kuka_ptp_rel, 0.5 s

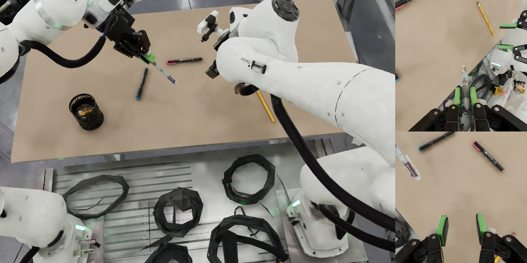R joints 8 -32 27 -152 42 144 -44, 382 -122 177, 27 38 -88, 77 -64 -5, 40. L joints -11 -8 -13 -123 -43 108 20, 399 65 224, -27 -57 -77, -36 -69 63, 10. Camera -238 -21 1001, 45 -3 -89, -11 -99 -2

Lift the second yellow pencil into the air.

R: PTP_REL {A1 -6.34, A2 -0.41, A3 3.28, A4 -3.46, A5 -5.96, A6 -3.16, A7 12.28}
R: GRIP(39.9)
L: PTP_REL {A1 1.58, A2 -12.74, A3 -0.35, A4 -8.02, A5 11.44, A6 1.34, A7 -5.62}
L: GRIP(0.1)
